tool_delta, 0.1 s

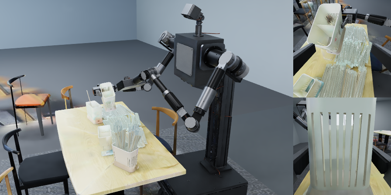R -266 654 1878, 28 -12 -95, -95 11 -30, 66. L -142 578 1745, -45 50 74, 85 -2 53, 82. Camera 927, 0 34 94, 100 0 0

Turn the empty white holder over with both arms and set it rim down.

R502488496503508500459 L502504507498504501500
